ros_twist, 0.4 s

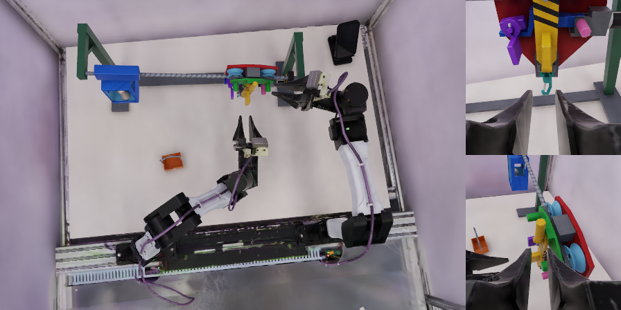R 391 -140 396, 35 94 4, 93 -35 12, 18. L 359 -58 247, 97 -9 24, -5 -99 -15, 23. Camera 40 21 1391, 19 -3 -98, -10 -99 1

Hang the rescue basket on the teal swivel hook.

right_twist: {linear: {x: 0.001, y: -0.001, z: 0.001}, angular: {x: 0.00, y: 0.00, z: 0.00}}
right_gripper: {position: 0.018}
left_twist: {linear: {x: 0.001, y: 0.002, z: 0.001}, angular: {x: -0.01, y: -0.01, z: 0.00}}
left_gripper: {position: 0.024}
